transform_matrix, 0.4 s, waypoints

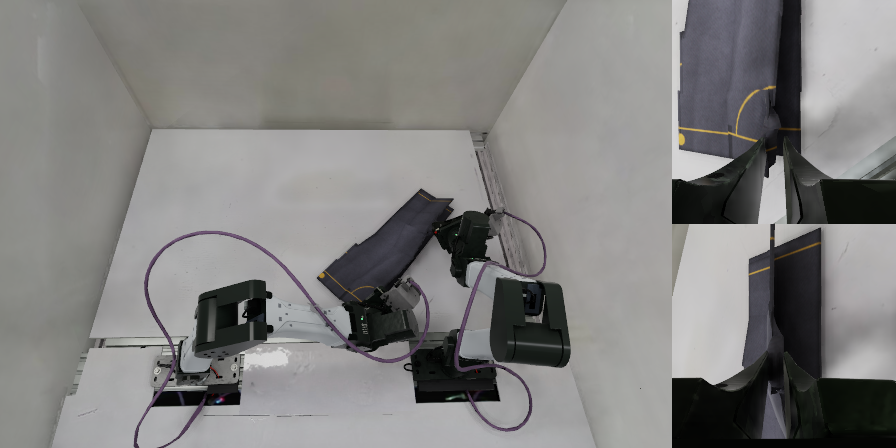R 356 -319 76, 84 -11 -53, -50 -53 -68, 11. L 143 -115 56, 69 -31 -66, -65 -67 -35, 12. Camera -133 8 955, 49 -4 -87, -3 -100 3
right matrix: 0.205 -0.504 0.839 0.356 -0.840 -0.531 -0.114 -0.319 0.503 -0.681 -0.532 0.076; gripper: 0.011
left matrix: 0.331 -0.648 0.686 0.143 -0.668 -0.674 -0.314 -0.115 0.666 -0.354 -0.657 0.056; gripper: 0.012

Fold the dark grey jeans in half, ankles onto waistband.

right matrix: 0.223 -0.475 0.851 0.352 -0.836 -0.543 -0.084 -0.319 0.502 -0.692 -0.518 0.056; gripper: 0.009
left matrix: 0.313 -0.601 0.735 0.149 -0.647 -0.702 -0.299 -0.121 0.695 -0.382 -0.609 0.052; gripper: 0.010
